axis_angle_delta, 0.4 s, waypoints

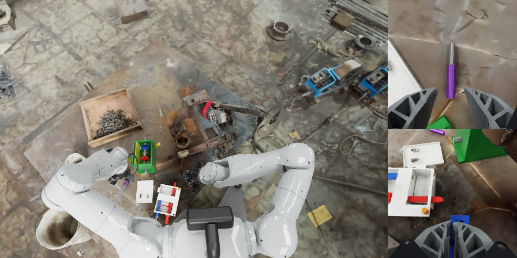R 262 66 136, 13 52 -84, 97 -24 0, 5. L 291 402 60, -14 9 -99, 57 82 -1, 33. Camera 51 39 1213, 41 -2 -91, -5 -100 -1

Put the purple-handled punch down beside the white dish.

right position: 0.0 0.0 0.0; gripper: 0.0
left position: -0.7 0.5 -4.4; gripper: 3.4
